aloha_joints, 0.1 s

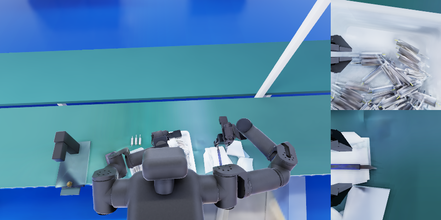R joints -40 -73 56 -99 -131 62 -54, 331 -369 94, 0 1 -100, 0 -100 -1, 58. L joints -36 13 -75 -98 -64 87 -94, 357 9 55, 8 -5 -100, -98 -21 -6, 9. Camera -119 -12 1290, 52 0 -85, -4 -100 -2
[-0.631, 0.220, -1.316, -1.707, -1.116, 1.515, -1.643, 0.09, -0.697, -1.271, 0.969, -1.725, -2.285, 1.075, -0.946, 0.55]

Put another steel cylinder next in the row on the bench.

[-0.580, 0.190, -1.225, -1.634, -1.039, 1.443, -1.580, 0.08, -0.697, -1.271, 0.969, -1.725, -2.285, 1.075, -0.946, 0.55]
